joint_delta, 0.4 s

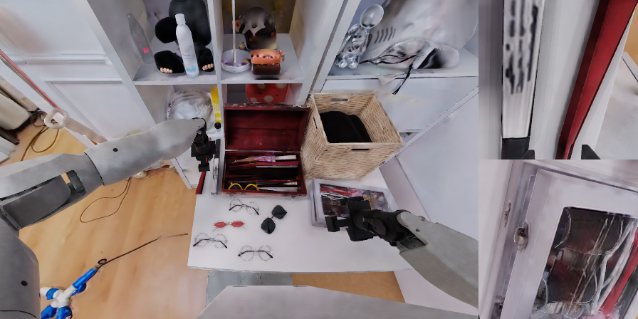R joints 30 -63 7 136 45 -36 65, 325 -302 177, 34 -2 -94, 93 14 33, 80. L joints 62 45 -88 -84 -38 -36 62, 602 209 105, 4 0 -100, -14 99 -1, 23. Torso joints -248. Base. Head 0 58. Camera 160 60 804, 53 0 -85, 0 -100 0

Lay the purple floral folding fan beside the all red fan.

R500500500500500500500499 L488471528500572657563499 B500500500 E500500
